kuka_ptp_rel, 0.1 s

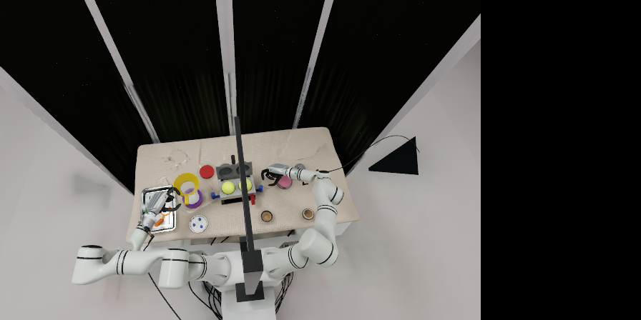R joints 57 -93 -17 -30 -115 59 85, 444 -151 67, -45 70 -55, 83 56 3, 37, tips -17 87 123, -34 118 149, -43 76 115, -55 77 96, -72 81 90. L joints -9 -54 -8 -104 102 67 -30, 324 278 227, 17 -90 -41, 93 1 36, 37, tips 11 84 123, 31 115 152, 28 82 89, 43 83 79, 60 85 70. Camera -151 24 1340, 51 -3 -86, -9 -100 -2

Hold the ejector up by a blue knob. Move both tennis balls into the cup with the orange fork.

R: PTP_REL {A1 0.17, A2 -0.09, A3 0.29, A4 -1.27, A5 0.36, A6 -0.93, A7 -1.08}
R: GRIP(35.1)
L: PTP_REL {A1 1.34, A2 -0.82, A3 0.43, A4 2.21, A5 1.07, A6 1.28, A7 1.90}
L: GRIP(35.8)
